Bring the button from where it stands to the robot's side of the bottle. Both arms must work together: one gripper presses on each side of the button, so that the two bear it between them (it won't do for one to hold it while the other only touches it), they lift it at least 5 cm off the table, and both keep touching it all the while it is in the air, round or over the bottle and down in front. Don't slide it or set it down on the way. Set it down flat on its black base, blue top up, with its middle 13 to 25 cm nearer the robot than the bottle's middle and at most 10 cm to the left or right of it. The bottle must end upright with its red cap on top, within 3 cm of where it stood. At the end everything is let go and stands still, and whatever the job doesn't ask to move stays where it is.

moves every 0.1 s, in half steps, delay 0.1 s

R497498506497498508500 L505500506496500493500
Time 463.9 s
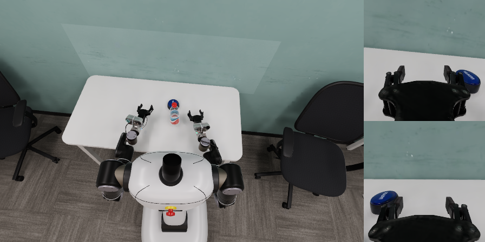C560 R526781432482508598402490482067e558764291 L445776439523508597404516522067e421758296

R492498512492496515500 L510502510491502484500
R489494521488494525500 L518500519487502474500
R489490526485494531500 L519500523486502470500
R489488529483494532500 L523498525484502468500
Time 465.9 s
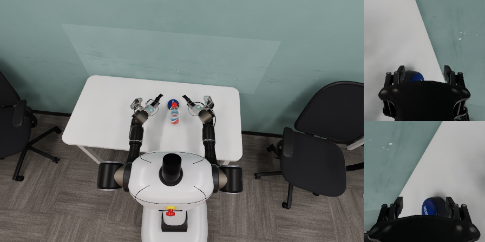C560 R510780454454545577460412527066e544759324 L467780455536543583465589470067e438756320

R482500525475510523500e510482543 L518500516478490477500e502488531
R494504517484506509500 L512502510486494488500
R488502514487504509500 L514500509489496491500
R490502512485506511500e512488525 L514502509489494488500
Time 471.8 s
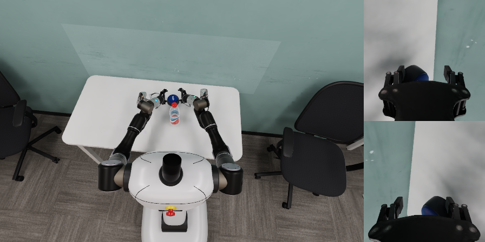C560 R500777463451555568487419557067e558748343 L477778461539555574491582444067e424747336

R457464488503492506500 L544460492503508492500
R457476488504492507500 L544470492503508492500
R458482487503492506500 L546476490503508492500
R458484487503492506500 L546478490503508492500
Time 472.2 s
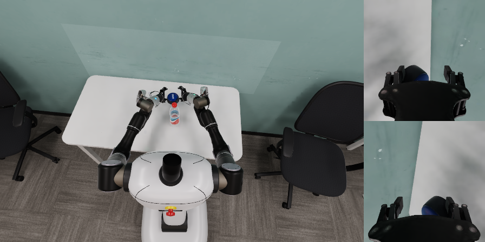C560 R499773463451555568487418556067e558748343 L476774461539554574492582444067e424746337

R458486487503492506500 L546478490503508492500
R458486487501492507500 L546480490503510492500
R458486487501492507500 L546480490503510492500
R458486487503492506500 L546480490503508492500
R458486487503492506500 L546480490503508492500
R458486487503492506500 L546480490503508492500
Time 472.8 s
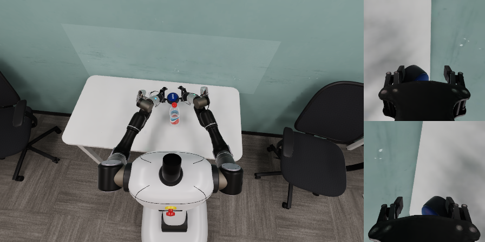C560 R499773463451555568487418556067e558748343 L476774461539554574492583444067e424746337

R458486487501492504500 L546480490503508492500
R458486487501492504500 L546480490503508492500
R454478485501490504500 L541472489503508492500
R451470483501490507500 L537464487503508492500
R444456481501490507500 L529452484502506493500
R440450476501490507500 L522444482502506493500
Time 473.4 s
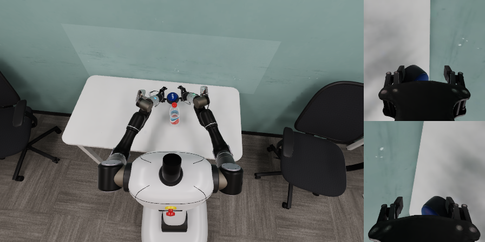C560 R499771463451555567486419557067e558747344 L476772460539554574492582444067e423746336

R434436476503490506500 L515432481503506492500
R432430473501490504500 L511428479503506492500
R426420470501490504500 L504420475505504493500
R425416469503488506500e491484519 L500416473503504494500
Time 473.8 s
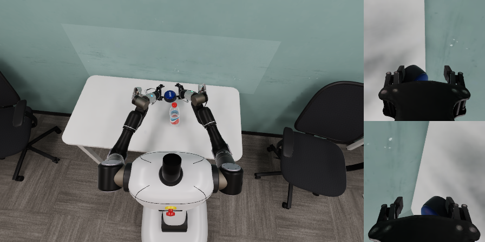C560 R494762460450556566486419558067e557746345 L471762458538555574493582443067e420746336

R424414464503488506500e492484518 L497414470502504493500
R425414460504490504500 L497414467503506492500
R425416455504492504500 L493416463506506495500
R423422449504490504500 L492424459506506495500
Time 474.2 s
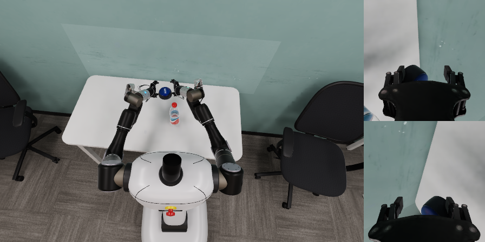C560 R486748456449556566486419557067e556744348 L463748453537555575494582443067e415745334

R424428442504492504500e495488513 L491430452506506495500
R426432435504492504500e501486513 L488434446506508495500
R431442428506492503500 L492446439506510495500e453494470
R435452424506494503500 L495454436506510495500e452494463
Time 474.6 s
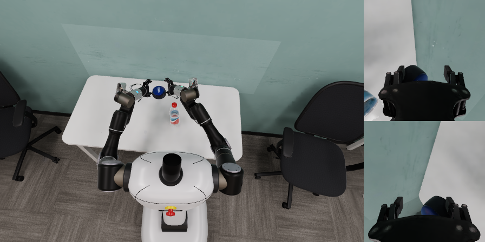C560 R478737447449554567486418556067e555742350 L455737445537553576494583445067e409745330

R447470440506494503500 L508470452504510496500
R452482433506494503500e518498499 L512484445504510496500
R455490419503498503500e524500497 L511490430504512496500
R459492429504494502500 L516492441504512496500
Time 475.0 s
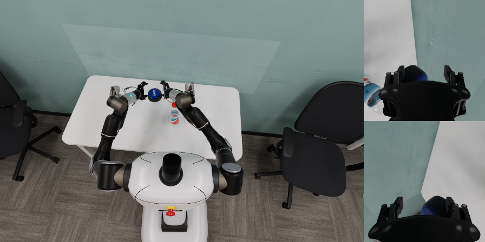C560 R473732437451552569488417554067e557743349 L450733435538551577493585447067e401744323

R466502431504494502500 L523502443503512494500
R475516423501498501500 L530514432503514494500e480506437
R474516431e520508489 L529512443502512496500e482502448
R480524434500496503500e526506487 L533518445502512496500
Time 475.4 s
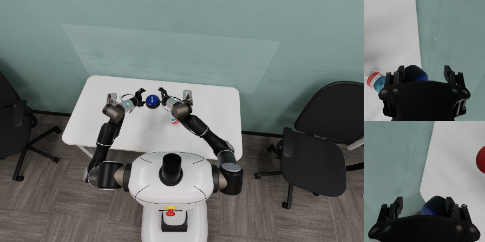C560 R472734426453551572489416553067e560745346 L448735425540550576491585448067e397746312

R487530430501498501500 L541526438502514493500
R484528439 L537524446500512494500
R490530442497496503500 L542526451499512496500
R495536436497498503500 L546530447500512494500
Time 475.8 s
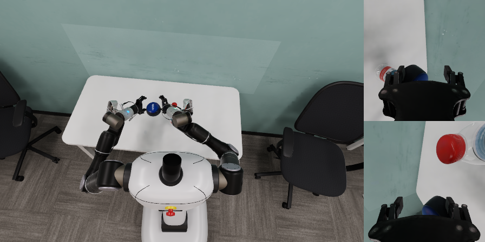C560 R473740418455552573490416554067e566747342 L450741417543551575490585448067e396746302

R491532446e522508480 L543526455500512494500e517512457
R493534449497496503500e525508477 L546528455497510494500e524514458
R501538445 L553534451499510493500
R496532452 L548526458499510493500
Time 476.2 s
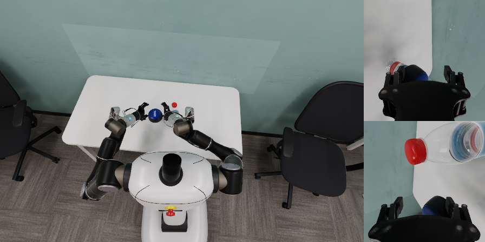C560 R476748410456552573492417555067e571749337 L453749410544552573488584448067e398748294

R498536453494496503500 L551530458497510494500
R506540451496496504500 L558534457500510494500
R500536456497494503500 L555530460499510493500
R500536456497494503500 L555530460496508493500
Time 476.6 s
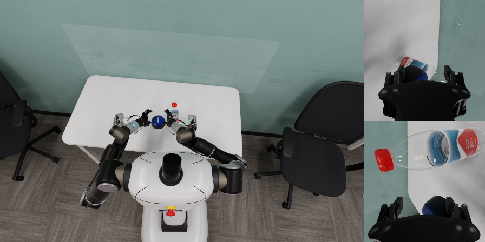C560 R480757404457554573493418556067e576752328 L457757404545553572487584447067e400748286

R506540454498494504500 L561536457499508493500
R502534458497492503500 L557528461498508491500
R503534459496492504500 L560528461498506491500e527504467
R507536458498490504500e526506437 L564534460500504492500e533506462
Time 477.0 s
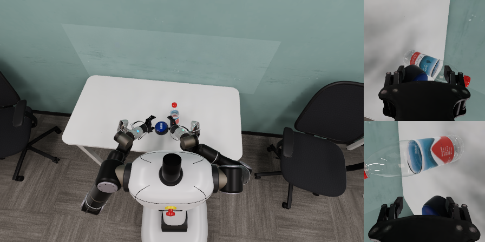C560 R485765399457554572492418557067e582753320 L462765399545554571487583445067e403748280

R503530462498492504500e518506448 L560528461499506490500
R501532463497492506500 L561530463499506490500
R506536462500490506500 L565536461500502492500
R501532463498490504500 L561532463498504491500
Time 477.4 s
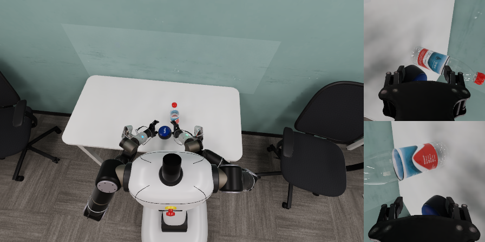C560 R490773394455554571491418557067e587753310 L467773395544553572488583446067e407748274

R498532466498490504500 L559532464498504491500
R497534470501490507500 L561534468500504492500
R497536467498490507500 L561536466499504490500
R491528473498492507500 L555528471499506490500
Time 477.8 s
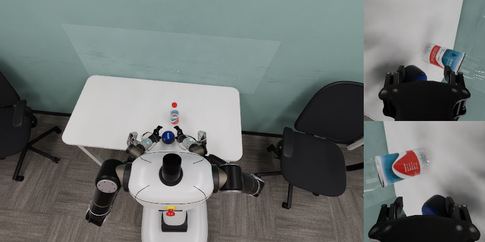C560 R495782391453554570490418557067e593750303 L472782391542554573489583445067e410748270

R485520478500492506500 L549520476500506492500
R481516479500492506500 L546516479500506492500
R480512481500492506500e492506480 L545512481499506490500
R475504482498492507500e491508481 L543504482499506490500
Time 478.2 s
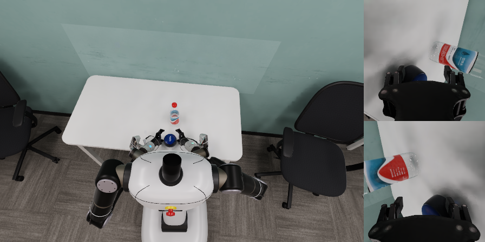C560 R497788389453554569489418556067e595749300 L474788389541554574490583445067e412748268

R474500483498494507500 L540500485500506492500
R472500485500494508500 L539500486500506492500
R471502486500494508500 L539502486500506492500
R469502485498492507500 L539504486500508492500
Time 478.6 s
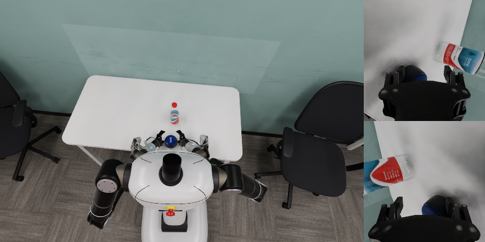C560 R498791389453555569489418557067e594749297 L475791388541554574490583445067e413748268

R469498485501492507500 L539500486500508492500
R471496483500492508500 L539498486500508492500
R470494479498494507500 L537496484499508493500
R470494479497494506500 L539496483498508491500
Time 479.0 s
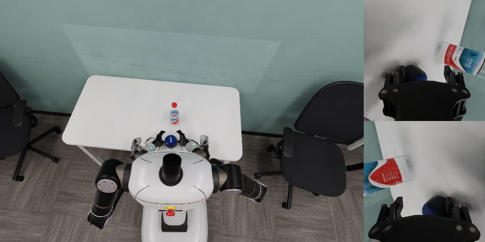C560 R498792390452553570489417555067e594750297 L475792388541553574491584446067e413748268

R470494479497492506500 L539496483498508491500
R470494479495492507500 L538496482498508491500
R470494479495492507500 L538496482498508491500
R470494479498492507500 L537496484499508493500
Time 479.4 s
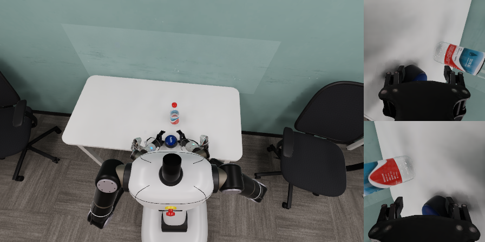C560 R498792390452554570489418556067e594750297 L475792389541553574491584446067e413748268

R468494478498492507500 L537496484498508491500
R468494478497494506500 L538496482498508491500
R468494478497492506500 L538496482498506491500
R478498482497494506500 L529500484497506494500
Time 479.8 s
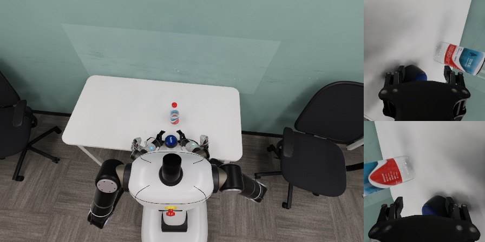C560 R498792390453553570489418556067e594750297 L475792389541553574491584446067e413748268

R489502485497496503500 L519502485496504496500
R499506490496498501500 L509506489497502497500
R510510496497502500500 L498510491497500500500
R520504498 L485504492
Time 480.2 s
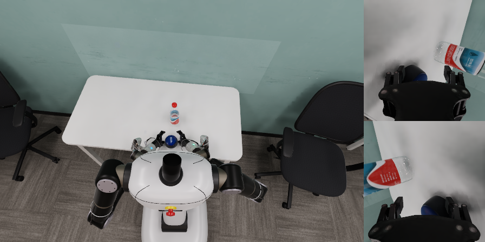C560 R499793389452554569489418557066e595749297 L475793388541553574491583445067e413748267

R530496500 L472496496500500500500
R531474513508500503500 L469474507509500495500
R523454519515500510500e514486474 L474456516516500491500
R515440522518500513500e507492469 L481440520520500489500
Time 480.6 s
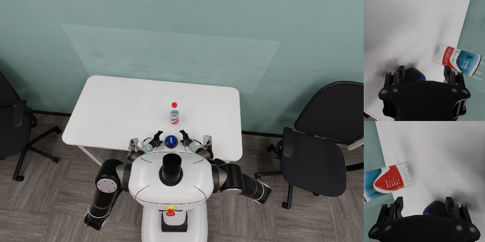C560 R503790390451551571491416554066e598746295 L471790388543549575493585448067e410746266

R512434522521500514500 L486432521522500488500
R506440519519500512500 L492442518517500489500
R504456513514500509500 L495458513514500492500
R498476504505500506500e495504486 L498476504507500496500
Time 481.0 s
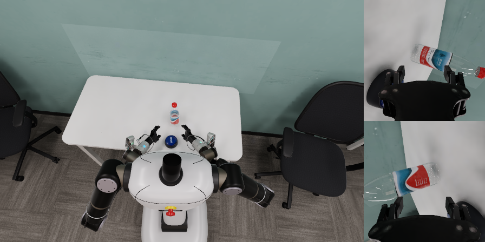C560 R505778394448537577499410543066e599745291 L469778392546535581500592460067e408745265

R500490500e493506487 L499492499
hold
hold
hold
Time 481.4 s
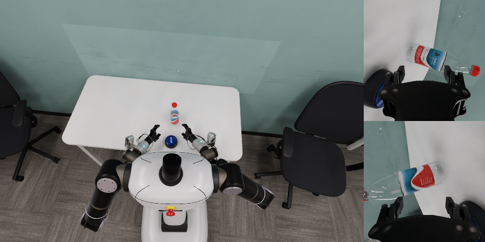C560 R505777395447535577500409541066e599745290 L469776393547533582501592462067e408745265

hold
hold
hold
hold
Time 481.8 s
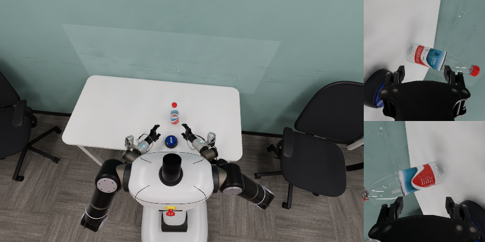C560 R505776395447535577500409541066e599745289 L469776393547533582501592462067e408745264

hold
hold
hold
hold
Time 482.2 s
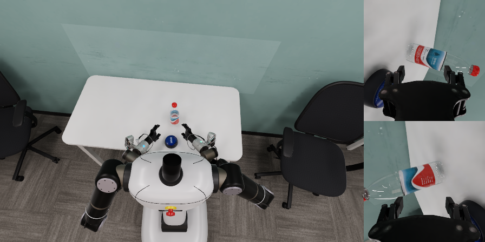C560 R505776395447535577500409541066e599745289 L469776392547533582501592462067e408745264

hold
hold
hold
hold
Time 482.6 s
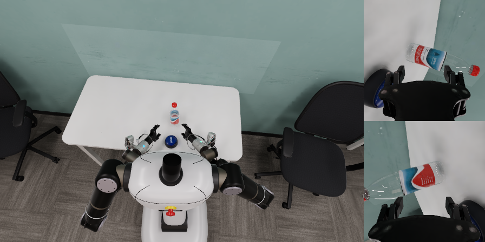C560 R505776395447535577500409541066e599745289 L469776392547533582501592462067e408745264

hold
hold
hold
hold
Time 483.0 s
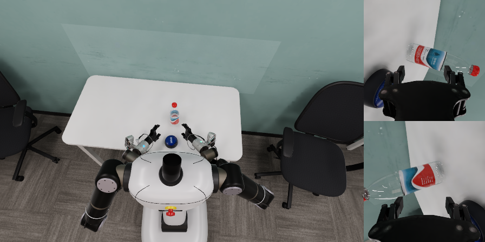C560 R505776395447535577500409541066e599745289 L469776392547533582501592462067e408745264

done
